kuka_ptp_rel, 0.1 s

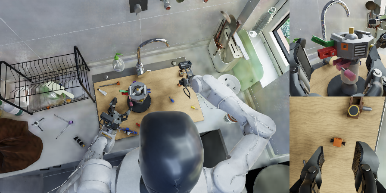R joints -4 -44 0 -90 2 26 47, 546 -170 89, 45 25 -86, 31 -94 -12, 47. L joints 111 -53 -76 -118 67 0 34, 367 175 213, 83 -44 35, -47 -88 0, 88. Camera 50 48 1243, 32 1 -95, 1 -100 -1

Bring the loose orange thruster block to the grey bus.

R: PTP_REL {A1 -0.28, A2 -0.61, A3 -0.54, A4 -2.22, A5 -0.75, A6 6.57, A7 -0.50}
R: GRIP(48.4)
L: GRIP(87.4)
